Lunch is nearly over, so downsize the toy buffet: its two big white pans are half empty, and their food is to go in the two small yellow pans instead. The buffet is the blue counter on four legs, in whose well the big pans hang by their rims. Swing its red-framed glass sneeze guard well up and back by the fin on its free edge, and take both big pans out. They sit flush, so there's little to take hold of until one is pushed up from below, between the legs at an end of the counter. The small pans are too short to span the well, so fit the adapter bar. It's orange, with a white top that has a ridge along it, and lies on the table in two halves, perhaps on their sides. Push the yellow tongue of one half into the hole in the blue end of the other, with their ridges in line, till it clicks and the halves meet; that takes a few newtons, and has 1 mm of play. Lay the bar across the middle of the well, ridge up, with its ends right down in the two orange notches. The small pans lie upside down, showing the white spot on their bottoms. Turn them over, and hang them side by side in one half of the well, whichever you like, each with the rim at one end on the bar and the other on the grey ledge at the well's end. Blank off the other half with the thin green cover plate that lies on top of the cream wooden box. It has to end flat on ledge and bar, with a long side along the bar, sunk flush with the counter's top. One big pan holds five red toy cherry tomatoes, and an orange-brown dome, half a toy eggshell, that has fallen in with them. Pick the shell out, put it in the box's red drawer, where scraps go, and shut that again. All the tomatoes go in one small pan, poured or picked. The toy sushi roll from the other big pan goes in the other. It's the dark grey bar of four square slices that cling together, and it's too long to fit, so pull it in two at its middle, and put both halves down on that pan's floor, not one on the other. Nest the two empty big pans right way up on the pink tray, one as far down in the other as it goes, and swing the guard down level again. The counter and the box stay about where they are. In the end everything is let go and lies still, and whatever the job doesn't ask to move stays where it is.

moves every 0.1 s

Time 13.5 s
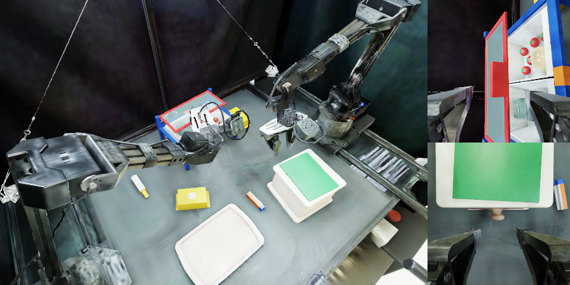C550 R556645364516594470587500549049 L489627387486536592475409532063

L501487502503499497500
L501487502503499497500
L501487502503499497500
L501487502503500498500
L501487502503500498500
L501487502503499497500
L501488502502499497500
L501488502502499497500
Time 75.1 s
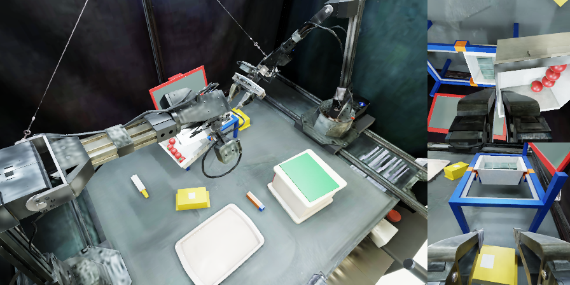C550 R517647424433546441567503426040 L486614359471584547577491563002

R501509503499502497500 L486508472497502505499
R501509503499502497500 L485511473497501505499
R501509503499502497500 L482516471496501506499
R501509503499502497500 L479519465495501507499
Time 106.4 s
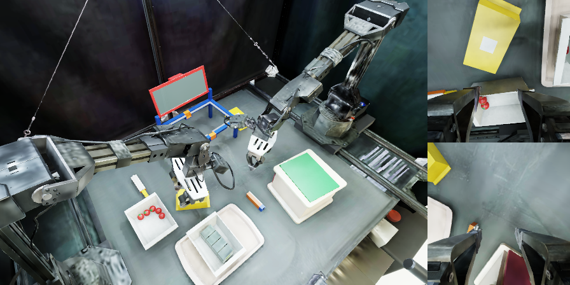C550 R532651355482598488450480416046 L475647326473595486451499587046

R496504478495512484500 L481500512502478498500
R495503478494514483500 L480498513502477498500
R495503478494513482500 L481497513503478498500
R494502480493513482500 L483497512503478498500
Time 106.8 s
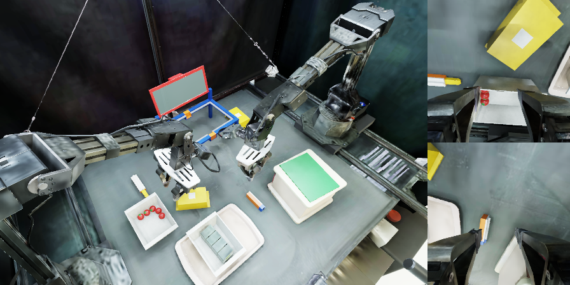C550 R532652346500599484436488425046 L468647331479596481429498570046

R493501480493513482500 L483498512503478498500
R493500480493513482500 L482497513502478497500
R496510480494510484500 L482497513502478497500
R499519481494508487500 L482497513503477498500
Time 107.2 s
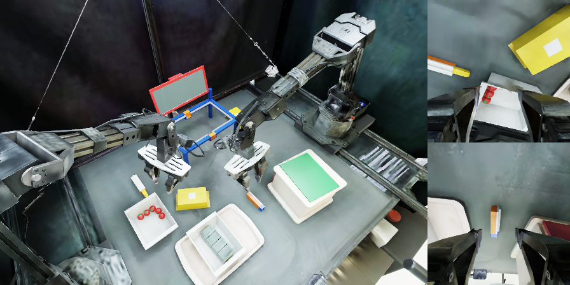C550 R531656338518595476425498434046 L461647335487597478412499548046

R499514489496505492500 L483497513503477498500
R498505496498503496500 L483498513502478498500
R498498500 L482498513502478498500
R497497502 L482497513503477498500
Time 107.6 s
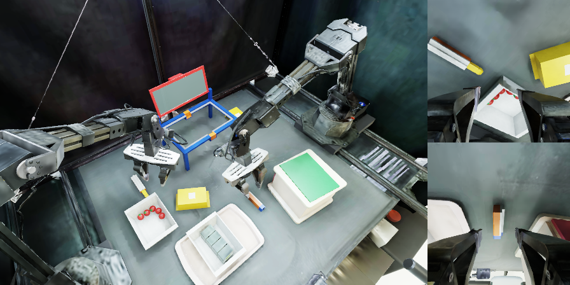C550 R531659336523594474424500435046 L455648339494597477402499521046

R498497502 L482497513503477499500
R498497502 L482498512502478499500
R497497502 L482499513502478499500
R497497502 L482500513501478498500
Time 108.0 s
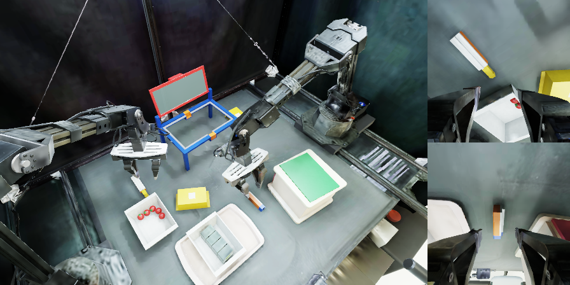C550 R531659336523594474424500435046 L448648343502598478400500492046

R497496502 L482502514501478499500
R498497502 L482504514500477499500
R498497502 L483506515500478499500
R498497502 L483507516500478499500
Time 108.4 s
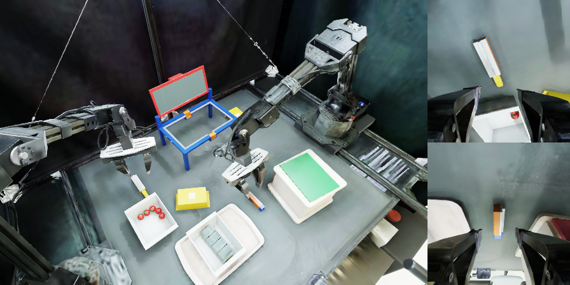C550 R531659336523594474424501436046 L442649347509597479406501465046

R497497502 L483507517499478499500
R497497502 L484507515499480499500
R497497502 L488505512500486500500
R498497503 L494507509500491500500
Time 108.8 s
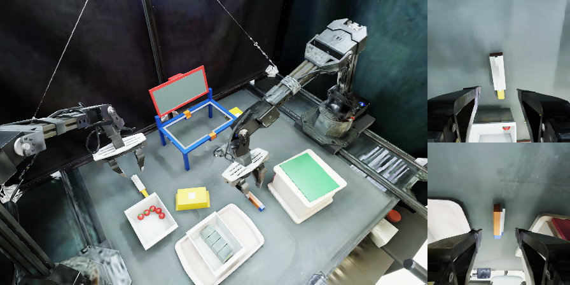C550 R531659336523594474424500436046 L436652350514597480417500445046

R498497503 L498509507501494500500
R499498502 L499509505501495500500
R499498501 L498509504500496500500
R499498501 L497509501499496500500
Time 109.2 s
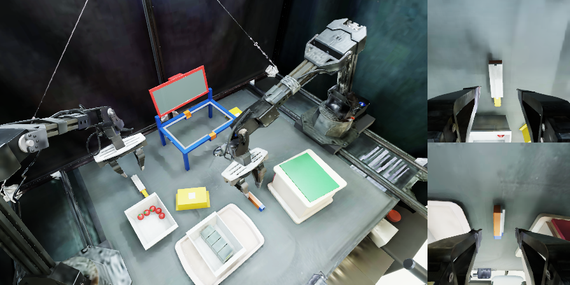C550 R531659336523594474423500436046 L436655352515597481420500440046

R499498501 L498509500499496500500
R499498501 L498509500500497500500
R499498501 L499507500
R499497501 L499505500
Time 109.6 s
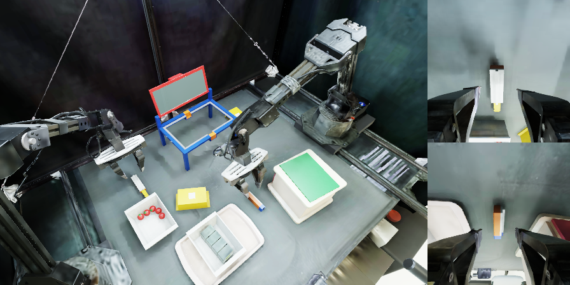C550 R531659336523594474423500436046 L435657352515597482422501437046

R499498501 L500503499
R499498501
R499498501
R500498500
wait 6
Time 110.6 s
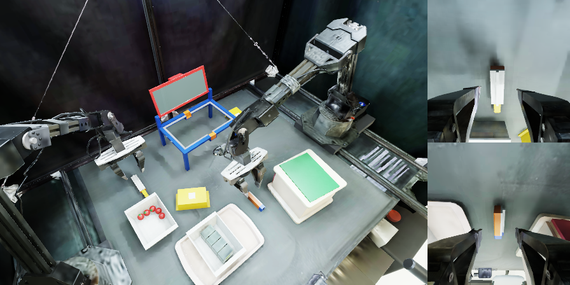C550 R530658336522594473423500436046 L435658352515597481422500437046

hold
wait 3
R502508499 L501507499
R503514497 L502513497
R505517496 L503516496
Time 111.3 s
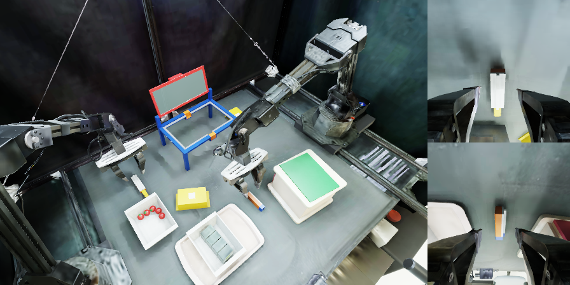C550 R530659336521594472422499437046 L435661351515597482423500436046

R506515496 L503511497
R507516495 L503509497
R507515495 L503508497
R508516495501497499500 L503509497
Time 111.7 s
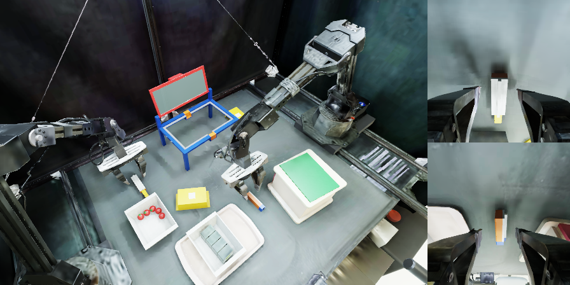C550 R530662336520594472422499438046 L435664351516597482423500436046

R507516495501497499500 L503509497
R507515496 L504509497
R507515496 L504509496
R507513496 L504506497
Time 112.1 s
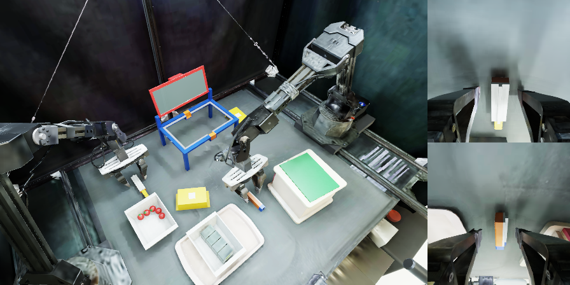C550 R531665335520594473422499437046 L435667350516597482424500435046

R506511497 L504503498
R506509497 L503502498
R506508498 L503500499
R505507498 L503500498
R505507498 L503500498
R505507498 L503500498
R505507498 L503500499
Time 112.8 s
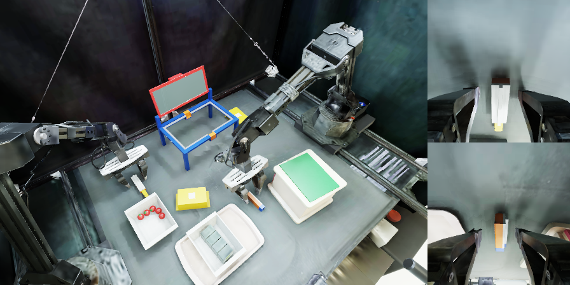C550 R531666335521594473422499437046 L436667350516597482423500436046

R505507498 L503500499
R505505498 L503500499
R503503498 L502500499
R502502499 L502500499
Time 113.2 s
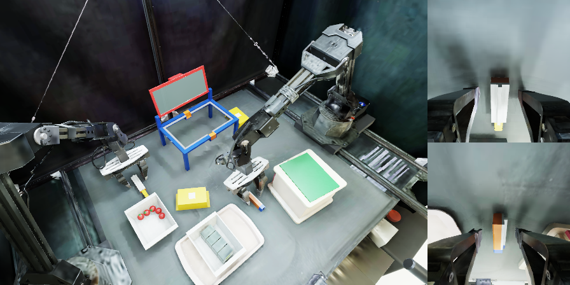C550 R532667334522594473423500436046 L436667350516597482423500436046

hold
hold
hold
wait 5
R500500501500500500460 L500500500499499500460
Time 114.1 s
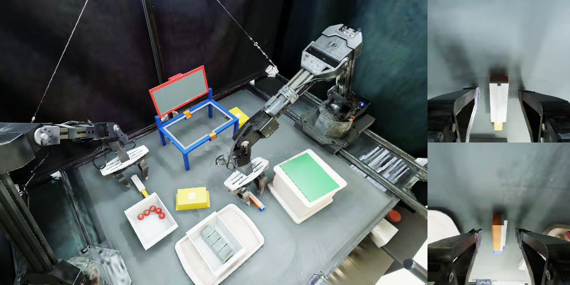C550 R532667334522594474423500436039 L436667349515597481423500437039

R500499501500500500460 L500500500499499500460
R500499500500500500468 L500500501500499500468
R499500500500501500484 L500500501500500500482
R499499500500500500484 L500500501500499500482
R499499500500500500484 L500499501500499500482
R499490500 L500491501
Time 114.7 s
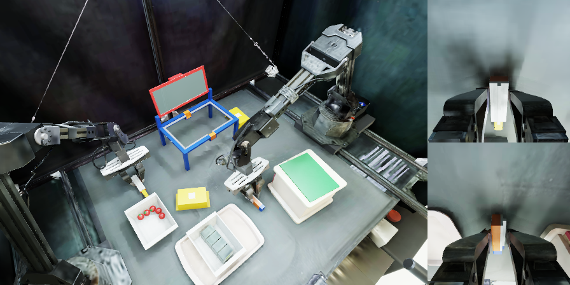C550 R533667334522594474423500436017 L436667349516597481423500437019

R499481500 L500482501
R498473499 L500474503
R496467498 L500470506
R493472497497497506490 L509467503502497500490
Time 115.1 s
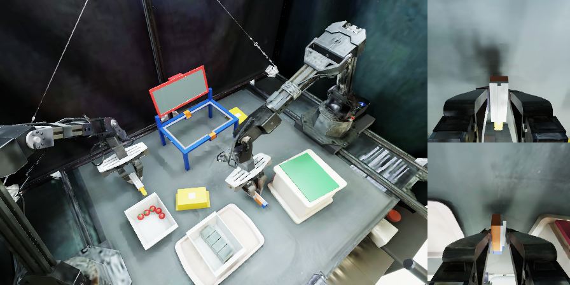C550 R534662335524594474424502435017 L437661348516596479423499436019

R492478496495493510490 L518464499502495500490
R492482495495491512490 L524462496502494500490
R494485495495490512490 L526462494502494500490
R495486495496490512490 L526463494502494500490
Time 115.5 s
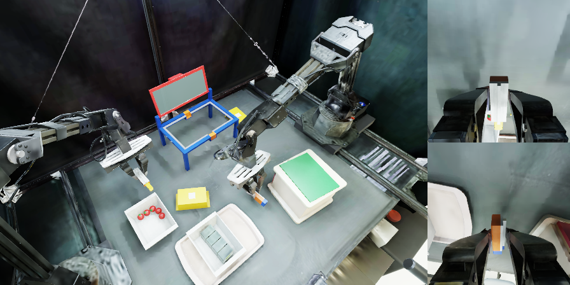C550 R532658333516595472432490428017 L444650345517597480427499431019

R495486496496490512490 L525463493502494500490
R494486496496490513490 L525463494502494500490
R494485495496490513490 L525462494502493500490
R495486496496490512490 L526462494502493499490
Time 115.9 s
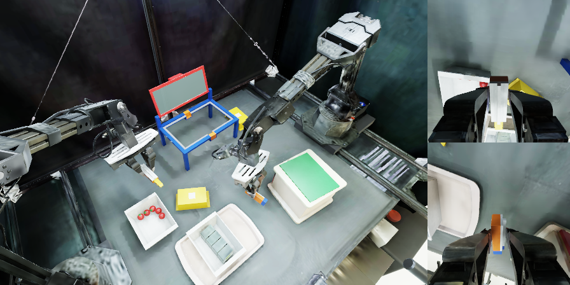C550 R531655332507595469444478420017 L453639341518597482433498426019

R495486496497490512490 L526462494502493499490
R495486496497490512490 L526462493502494499490
R495486496497489512490 L526463493502494500490
R495486496497489513490 L526463493501494500490
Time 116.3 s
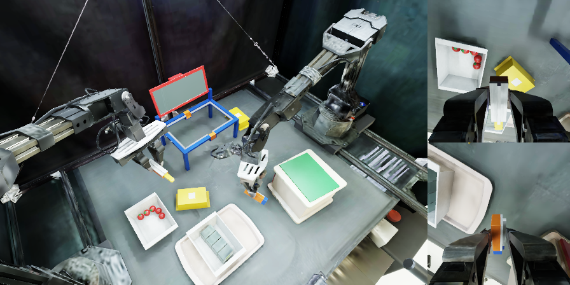C550 R530653331499594467458469414017 L462627338519597483439498421019

R494486496497490513490 L526462493501494499490
R495486496498490513490 L526462493502494499490
R495487496498490513490 L526462492502494499490
R495487495498490513490 L526462492502493499490
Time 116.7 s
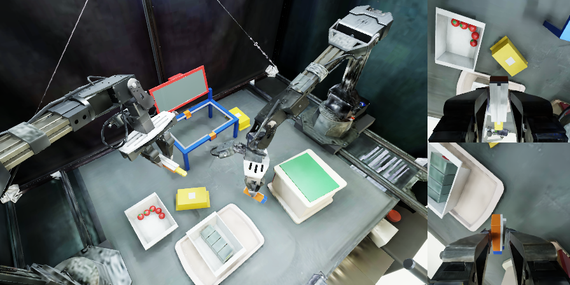C550 R529650330490593464474463411017 L471616334520597485445499417019

R494487495498490512490 L526462492501494499490
R494486495499489513490 L529468490501495499490
R495486496499490513490 L531474488501496500490
R496487496499491512490 L529479488502497500490
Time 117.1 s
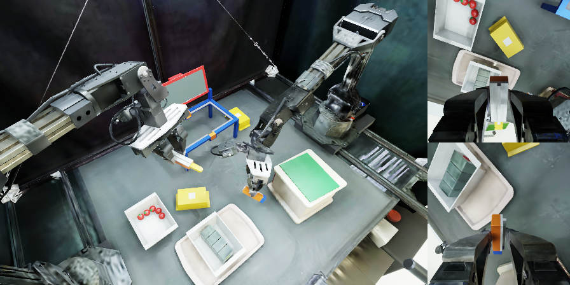C550 R527647329483591462491460409017 L481607329521597486450498414019

R496489497499494509490 L522484491
R495487497499491511490 L511490497
R494485496499488515490 L504494502
R493482494499486518490 L501496504
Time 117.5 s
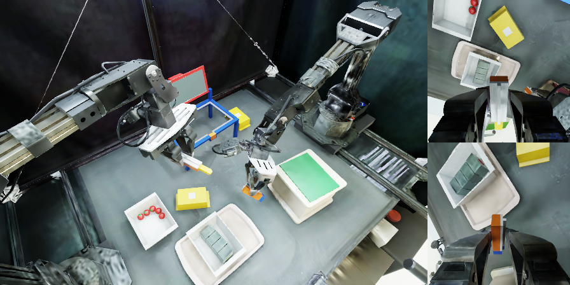C550 R526645328475588459508460409017 L485605327521597487449499414019

R493483493500486518490 L501496504
R493483494500487518490 L501496504
R494484495500489516490 L501496504
R495485496500491513490 L500496504
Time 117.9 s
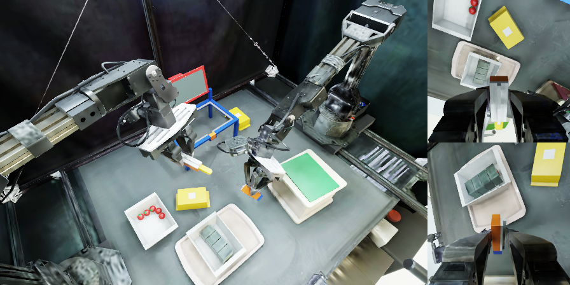C550 R525641326466583455530465411017 L485605327521597487450499414019

R495487496501491512490 L501496504
R495487496501491513490 L500497503
R495487496501491513490 L500497503
R496489496500494509490 L500497503
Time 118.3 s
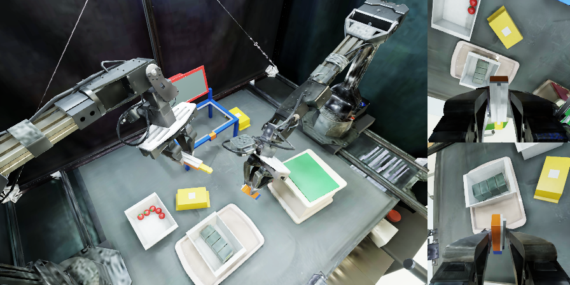C550 R524638325460579453544471415017 L485604327521597487450499414019

R497491497499498505490 L500498502
R497494499 L500498502
R498494498 L500498502
R498493498 L500498502
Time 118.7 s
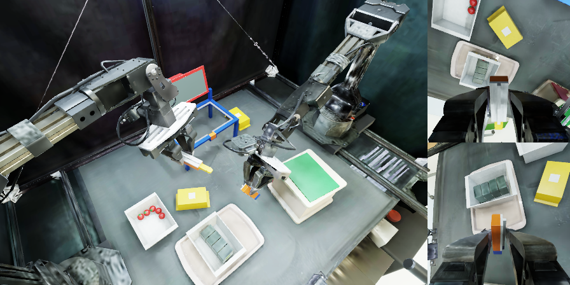C550 R523638325459578453546472415017 L485604327521597487450499413019

R498494499 L500498502
R498494499 L500498502
R498494499 L500498502
R498493499 L500499502
R498493499
R498494499
R498494499
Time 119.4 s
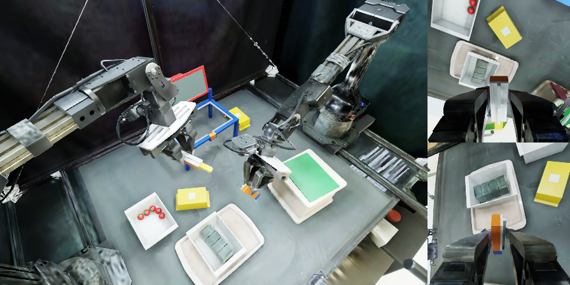C550 R524638325459578453546472415017 L485604328521597488450500413019

R498494499
R498495499
R498496499
R499498499
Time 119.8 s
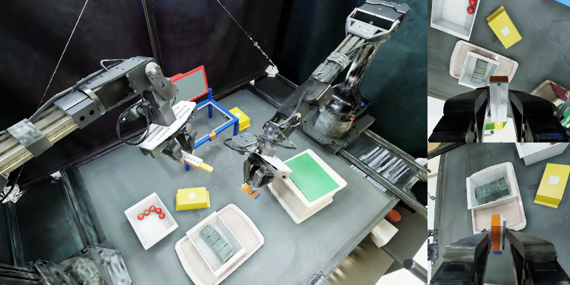C550 R523637325459577452546472416017 L485604328521597488450500413019

hold
R499498499
R499498499
R499498499
R499498499
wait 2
R498495498502495507490
R496491496503490513490
R496488495504487517490
R496490495505487518490
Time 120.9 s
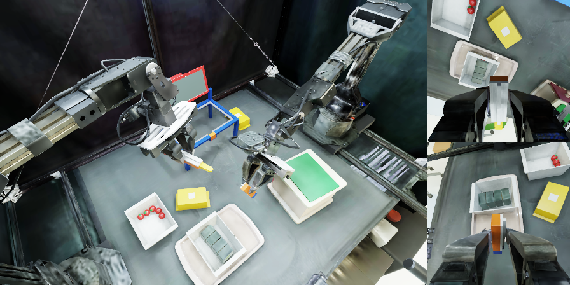C550 R522633324452572449559483421017 L485604328521597488450500413019

R496490496505488518490
R497490496505488518490
R497489496505488518490
R496490496506489518490
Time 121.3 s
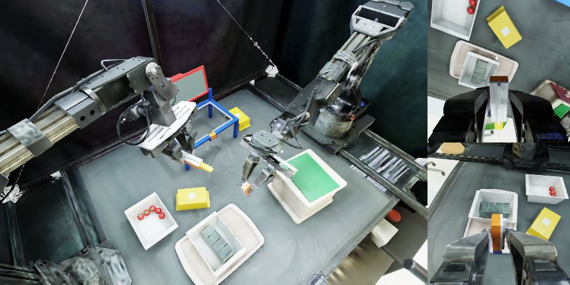C550 R520629322445563446572503431017 L485604328521597488450500413019

R496490496506490518490
R497490496507489518490
R497490495507489519490
R496490496507490519490
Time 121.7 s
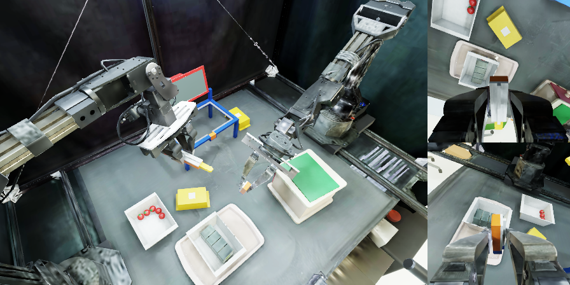C550 R518624320438554443577526441017 L485604328521597488450500413019

R496490496508491519490
R497491496508491519490
R496491496507492518490
R496490496507493518490
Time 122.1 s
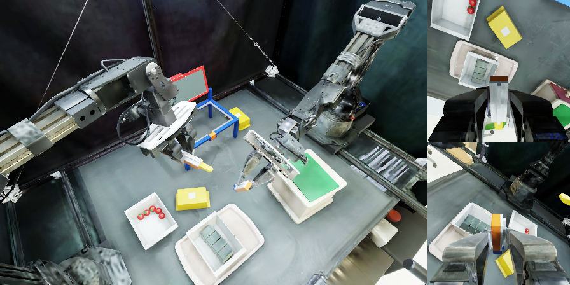C550 R517619318433543440573550454017 L485604328521597488450500413019

R496491496509493519490
R496491496509493519490
R497492495508494518490
R496493496509495518490
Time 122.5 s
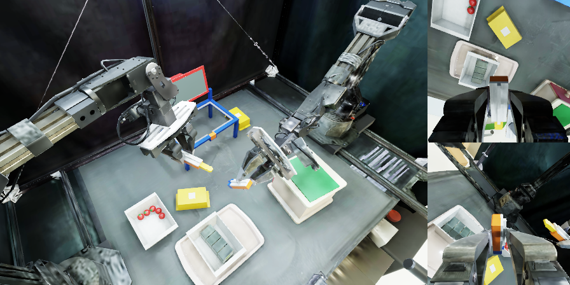C550 R515614317429532438561572466017 L485604328521597488450500413019

R496494495509495518490
R496497496509495518490
R495496496510496519490
R496496496510496519490
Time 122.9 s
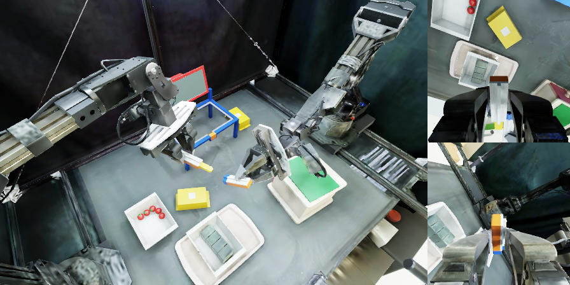C550 R514609315426520436542588478017 L485604328521597488450500413019

R496497496510497518490
R496497495510497518490
R496496495510498518490
R495496495510499519490
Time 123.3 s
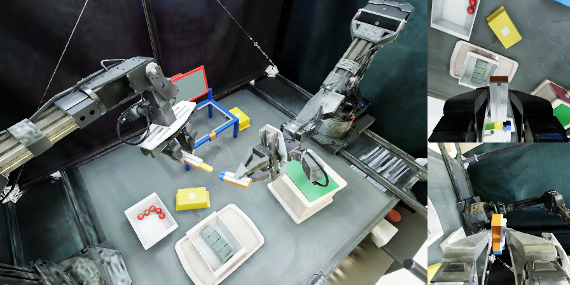C550 R513605313424509435519598491017 L485604328521597488450500413019

R495494495509499519490
R494493495509499519490
R495497496506500512490
R496501498502500505490
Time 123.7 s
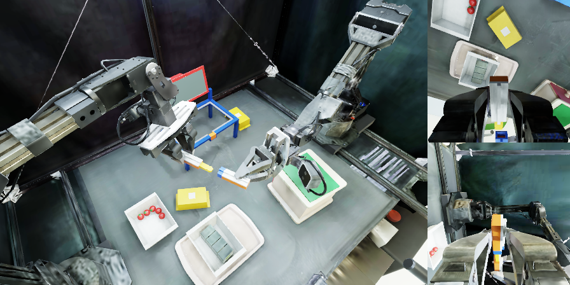C550 R512602312424500435500600500017 L485604328521597488450500413019

R497503498
R497503499
R497503499
R497503499
R497503500
R497503500
R497504500
R497504500
R497504500
R497504500
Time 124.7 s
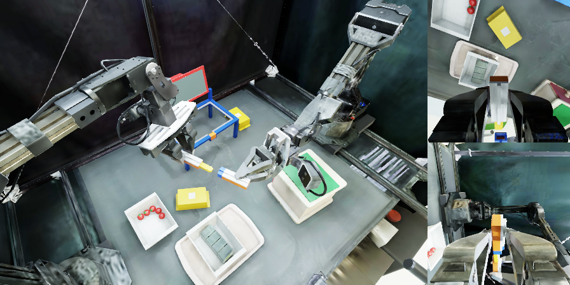C550 R512602312425499434499600500017 L485604328521597488450500413019

R497504500
R497502500
R498501500
hold
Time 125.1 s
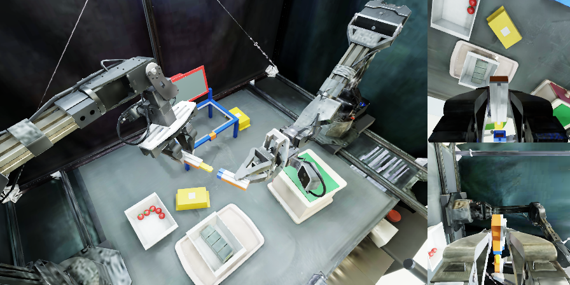C550 R512602312425499434499600500017 L485604328521597488450500413020

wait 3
L503500499500499500490
L505500498
L505500497
L506501496500499500490
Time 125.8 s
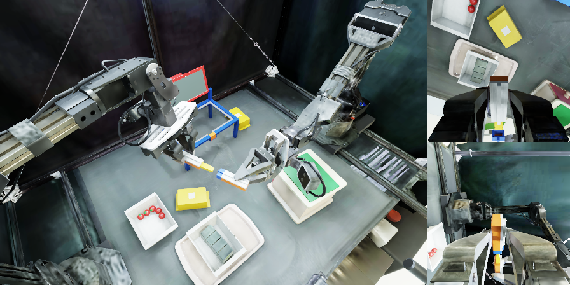C550 R511602312425499434499600500017 L486604327521597488452499412020

L508500495500498499490
L506500496
L503500497
L501500498
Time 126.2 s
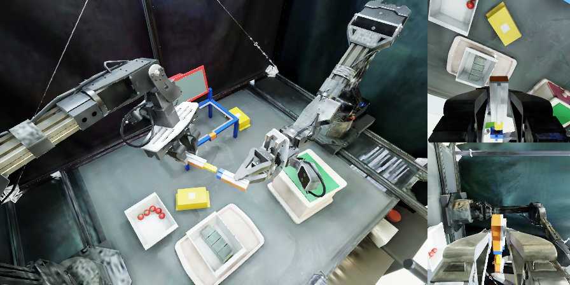C550 R511602312425499434499600500017 L487604327522597488453500411020

L501501498
L501500498
L501500497
L501500497
L501500497
L501500497
L501500497
L501501498
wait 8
L501500499
L503500498500501500490
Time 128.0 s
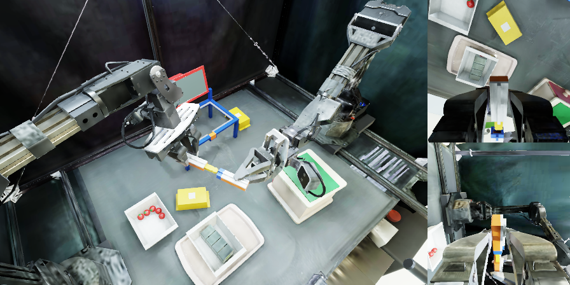C550 R511602312424499434499600500017 L488604326522597488453500412020

L504499496
L505499496
L507499496
L509499496
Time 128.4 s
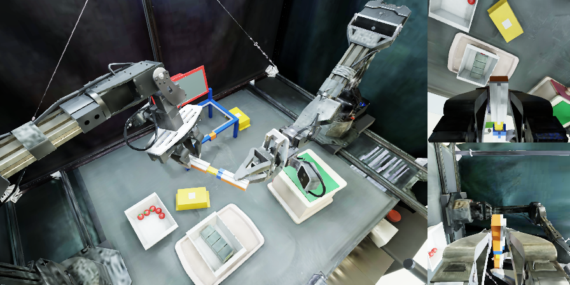C550 R511602312424499434499600500017 L489604325522597488453499412020

L511499495
L513499494
L514499494
L513499495
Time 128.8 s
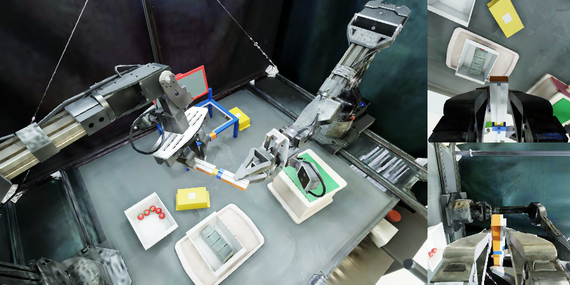C550 R511602312425499434499600500017 L493604323522597488453500412020

L512499496
L511499496
L512499495
R499500502 L513499495
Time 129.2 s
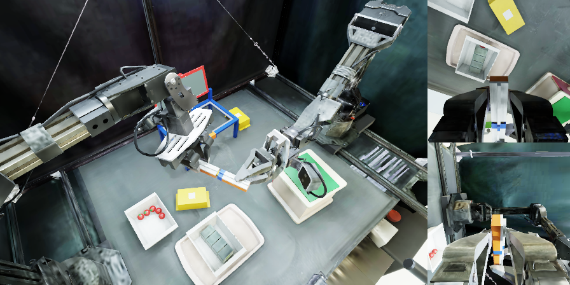C550 R512603311425500434500600500017 L495604322521597488453499412020

R499501501 L512499495
R499499501 L509498498
R497499503 L507498499
R498500503 L507499499
R498500503 L507499500
R497500503 L507499500
R497499503 L507498499
R497500503 L507498499
R497500503 L507498499
R497500503 L504498501
R498500503 L500498503
R497500503500502500523 L500499503
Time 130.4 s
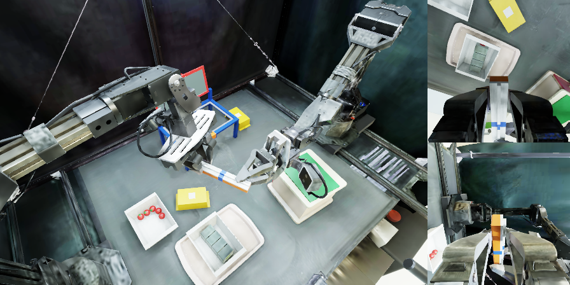C550 R512603311425500434500600500019 L496604321521597488453499412019

R497499503500502500524 L500499503
R498500502501501500519 L500499502
L499499503
L499499503
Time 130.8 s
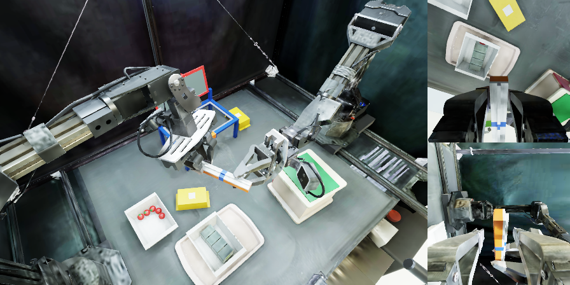C550 R511603312424500435500600500040 L496604321522597488453499412019

R501499499 L499499503
R501499499 L499499503
L499499503
L499499503
R511498508 L499500502
R522499516 L499500502
R530499523 L499502507504508500490
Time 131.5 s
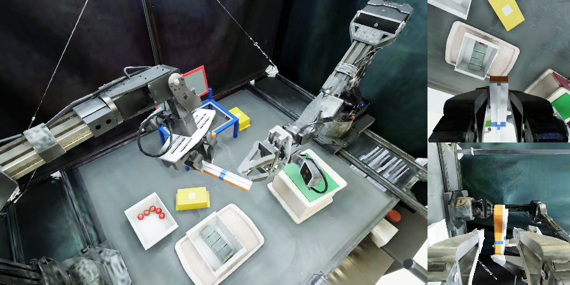C550 R514603316424500436500600500040 L496604321522597488451500413019

R534500524 L499505513506515500490
R524497530503501500524 L500506515507516500490
R516493533506502499524 L499506514506514500490
R508493538508504498514 L499505513506513500490
